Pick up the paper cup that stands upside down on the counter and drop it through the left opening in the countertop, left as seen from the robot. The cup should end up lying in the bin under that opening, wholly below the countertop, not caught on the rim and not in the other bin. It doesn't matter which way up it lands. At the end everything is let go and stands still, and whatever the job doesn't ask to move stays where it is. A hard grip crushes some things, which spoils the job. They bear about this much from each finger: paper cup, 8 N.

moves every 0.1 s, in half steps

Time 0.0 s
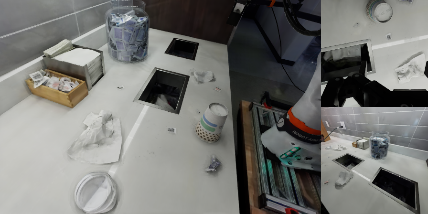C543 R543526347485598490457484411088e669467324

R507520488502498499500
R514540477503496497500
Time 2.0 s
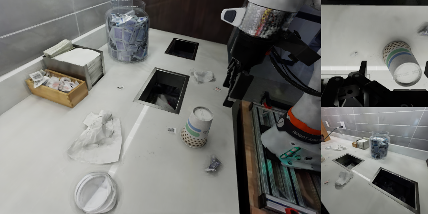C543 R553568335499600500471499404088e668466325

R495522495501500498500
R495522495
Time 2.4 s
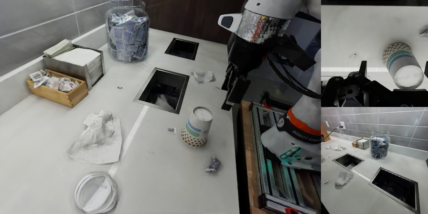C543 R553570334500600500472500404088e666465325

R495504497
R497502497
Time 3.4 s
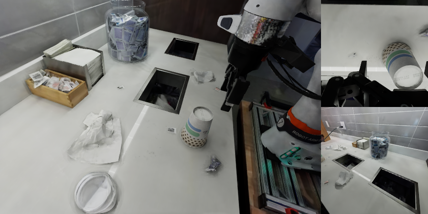C543 R553571334500600500472500404088e666465325

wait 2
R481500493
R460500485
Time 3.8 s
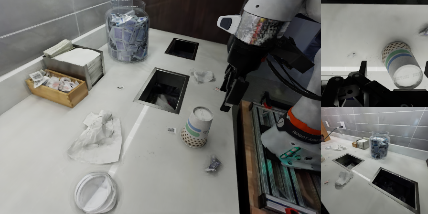C543 R552571334499600500472500404088e665465325

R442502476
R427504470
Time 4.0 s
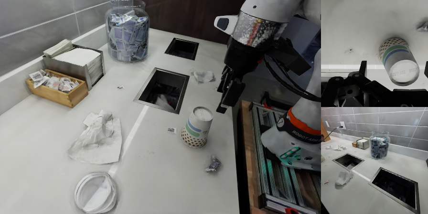C543 R548571332498600501472500404088e661463326

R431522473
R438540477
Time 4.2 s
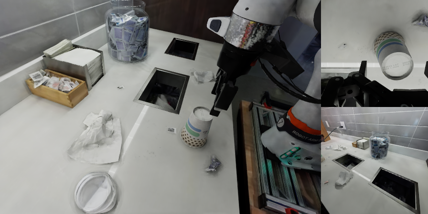C543 R544572330498600501472500404088e657462326

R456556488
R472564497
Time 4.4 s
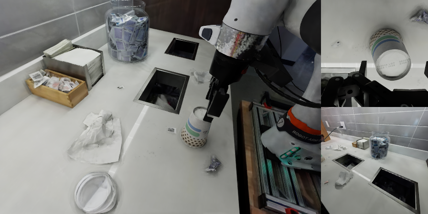C543 R541577328498600500472499404088e649459327

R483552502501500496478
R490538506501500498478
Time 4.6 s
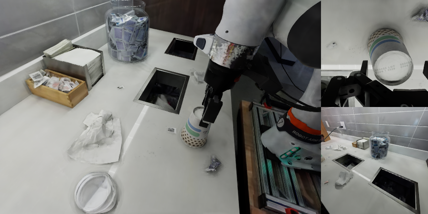C543 R540581327499600499472499404080e644458328

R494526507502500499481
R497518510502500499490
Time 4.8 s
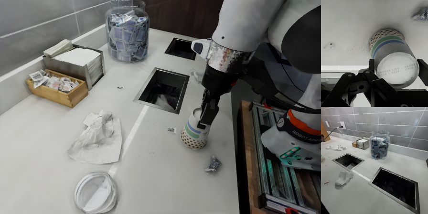C543 R539584327500600499472499404066e642458328

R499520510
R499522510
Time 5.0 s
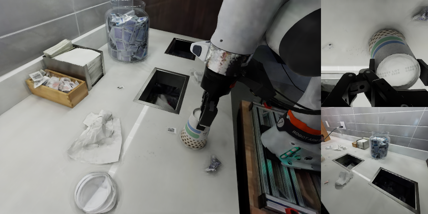C543 R539585327500600499472499404065e641458328

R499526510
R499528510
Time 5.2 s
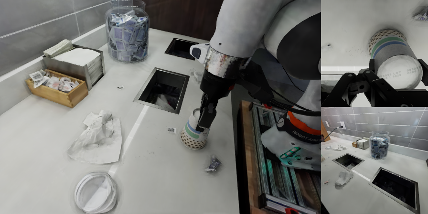C543 R539586327500600499472499404066e640457328

R501528511
R503534511
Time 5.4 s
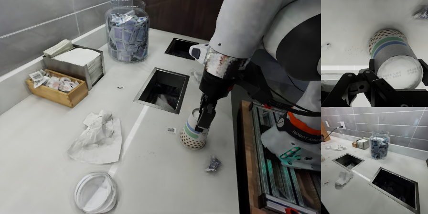C543 R538586327499600499472499404066e639457328

R505534512
R507532512
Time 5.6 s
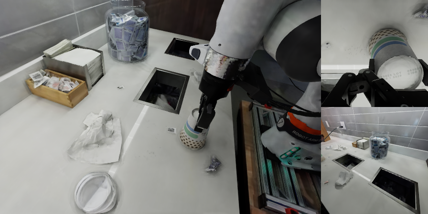C543 R538587327498600499472499404066e639457328

R510512511
R510492511
R510454511
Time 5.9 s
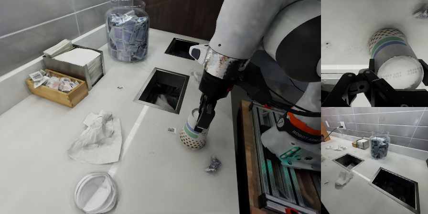C543 R538587327499600499472499404066e639457328

R510416511
R507390512
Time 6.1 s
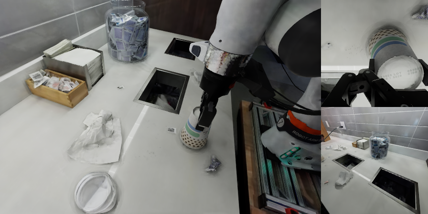C543 R538583327500600499472499404066e641458328

R507378514
R508408515
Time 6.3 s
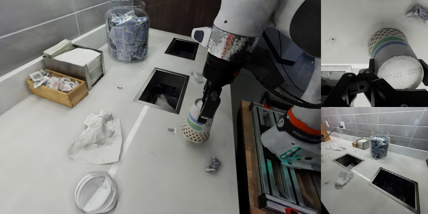C543 R537575327499600499471499404066e646459327

R512442516
R513470514
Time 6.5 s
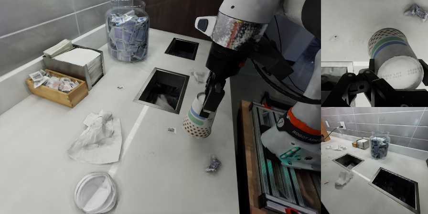C543 R537571327498600500471499404066e649459327

R513484514
R513488514
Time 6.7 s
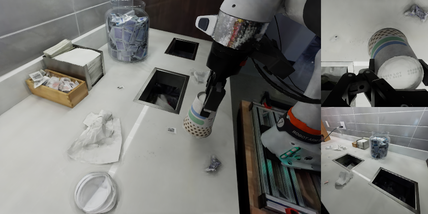C543 R538571327499600500471499404066e649459327

R511488513
R511488513
R511488513
R511488513
R511488513
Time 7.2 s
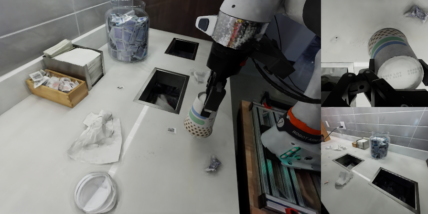C543 R538571327499600500471499404066e649459327

R509488513
R505488512
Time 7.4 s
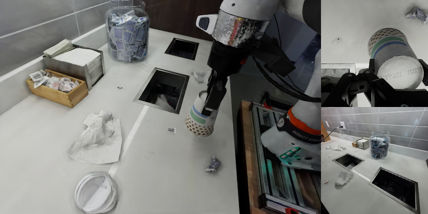C543 R539570328500600500470500404066e650459327

R502492507
R501494504
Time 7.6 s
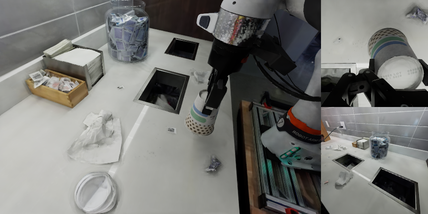C543 R539570328500600500470500405066e650460327

R501496504
R501496504
R501496504
R501496504
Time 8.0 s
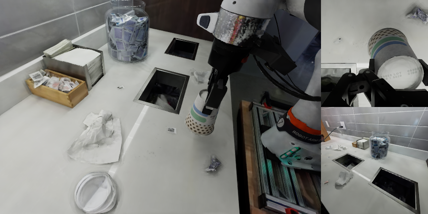C543 R539570328500600500471500404066e650460327

R499496502
hold
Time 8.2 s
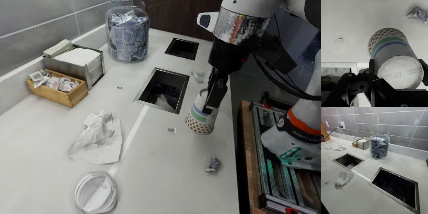C543 R539569328500600500471500404066e651460327

hold
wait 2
R491496527
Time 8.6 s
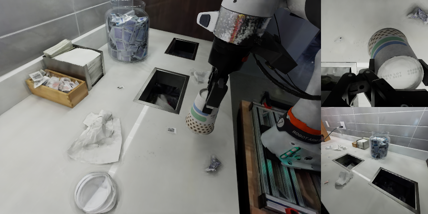C543 R539569329500600500472500404066e651460327

R484492552
R475490576
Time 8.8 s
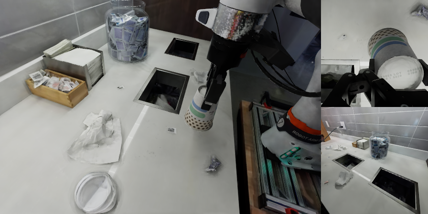C543 R538568332500600501472501404066e650459327

R470492589
R465496592
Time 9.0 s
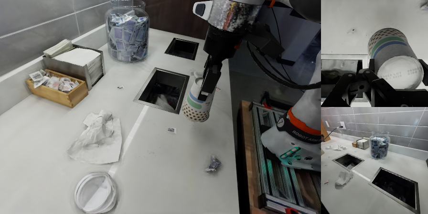C543 R537567340499600501472501404066e649459327

R470502566
R468504564
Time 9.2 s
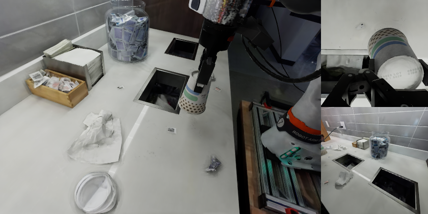C543 R535566345499600501471501404066e648459328

R465504567
R462504579
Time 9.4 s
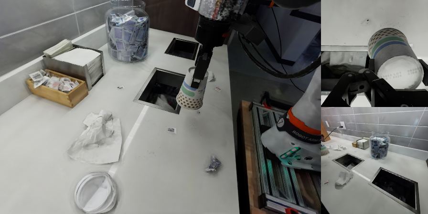C543 R533565351499600501472501404066e645458329

R468506566
R465508567
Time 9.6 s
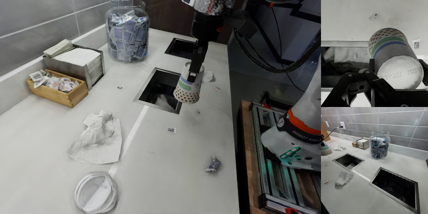C543 R531565357499600501471501404066e642458330

R464510571
R460510580
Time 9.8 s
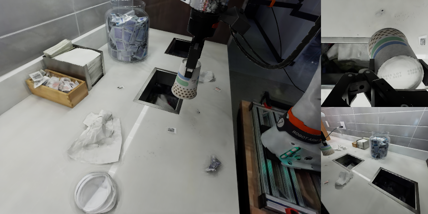C543 R530565362499600501472501404066e639457331

R464510565
R463514569
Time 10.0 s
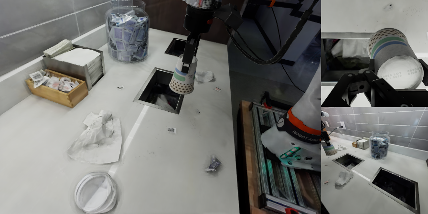C543 R528564368499600501471501404066e636457333

R460516572
R457518582
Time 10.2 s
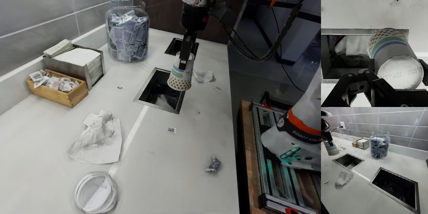C543 R526564373500600501471501404066e632457335

R462518566
R461530568
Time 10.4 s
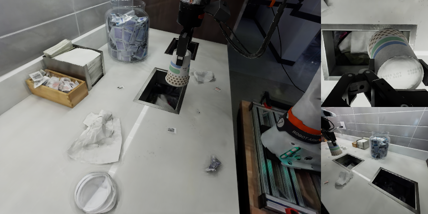C543 R525565379500600501471501404066e629457337

R459540570
R456548577
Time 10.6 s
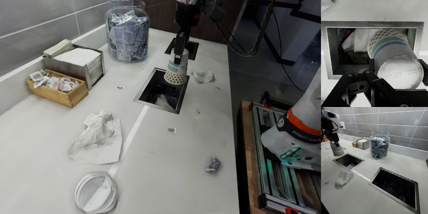C543 R524566384501600500471500404066e625457339

R459544561
R462562548
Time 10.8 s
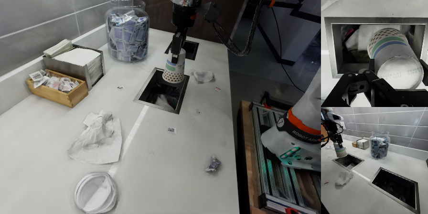C543 R522569389501600500471500404066e621457341

R463580536
R467592530
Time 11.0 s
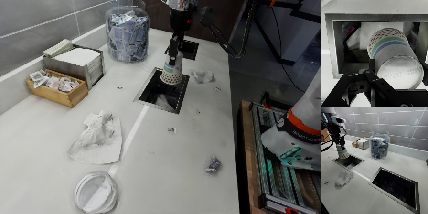C543 R521574391501600500471500404066e618458343

R471582523
R477578517
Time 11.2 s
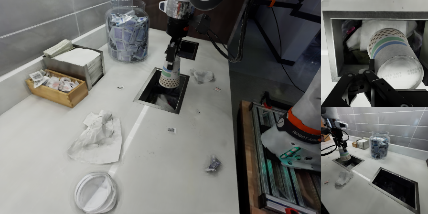C543 R520578393501600500471500404066e615459345

R479568509
R482560506
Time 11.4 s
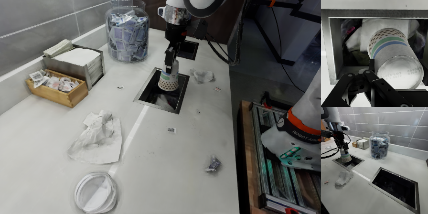C543 R519583394502600500471500404066e611460347

R484554504
R487548503
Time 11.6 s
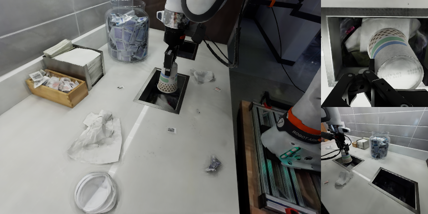C543 R519586394502600500471500404066e609460348

R489544501
R490540499
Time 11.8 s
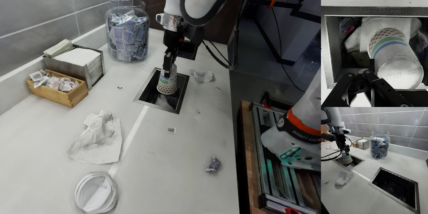C543 R519588394502600500472500404066e608461348

R492538500
R492536498
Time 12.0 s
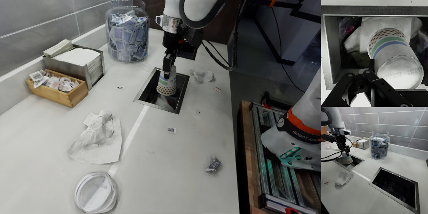C543 R518590394502600500472500404066e607461349

R494536498
R494532498
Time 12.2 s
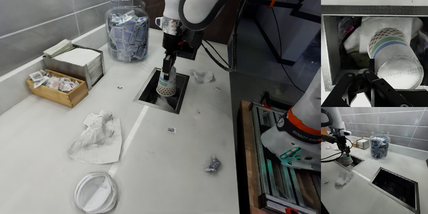C543 R518591394502600500472500404066e606461349

R494528498
R494522498
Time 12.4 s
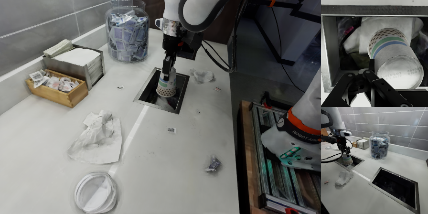C543 R518592394502600500472500404066e606461350

R494518498
R494518498
R494518498
R494518498
R494518498
